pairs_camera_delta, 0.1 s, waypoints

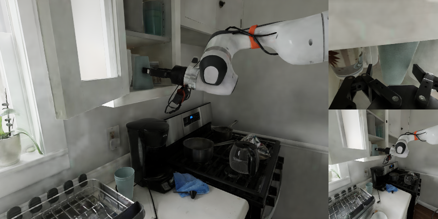R -68 -165 734, -91 -24 33, -38 21 -90, 88. Camera 584, -2 -98 -22

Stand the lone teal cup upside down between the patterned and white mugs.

position x=+60 y=+0 z=-32 rotation rx=+0.1 ry=-1.0 rz=+0.2 grip=+1
